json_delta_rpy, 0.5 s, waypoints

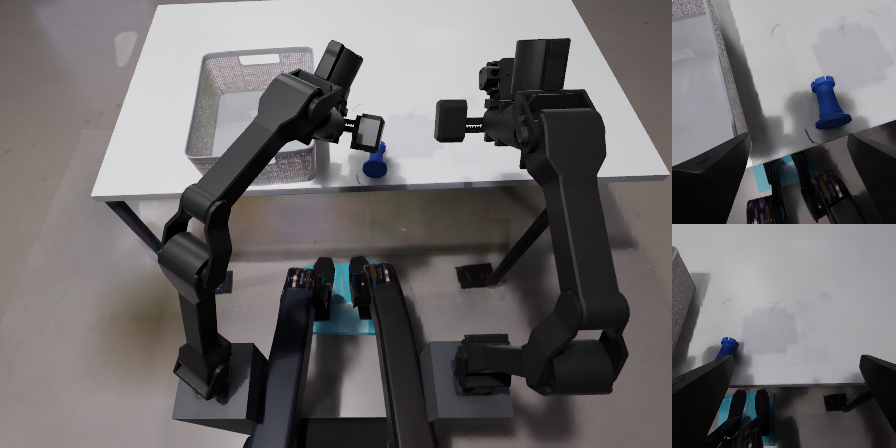R 357 -242 266, 78 2 -63, 1 -100 -2, 86. L 410 1 176, 56 -18 -81, -28 -96 2, 66. Camera -130 -9 748, 51 2 -86, 0 -100 -2

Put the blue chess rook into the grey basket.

{"right": {"position": {"x": -4.1, "y": -5.4, "z": 7.7}, "rotation": {"roll": 0.0, "pitch": -0.1, "yaw": -0.5}}, "left": {"position": {"x": 35.1, "y": -77.6, "z": -91.4}, "rotation": {"roll": 0.5, "pitch": 2.9, "yaw": 7.4}}}
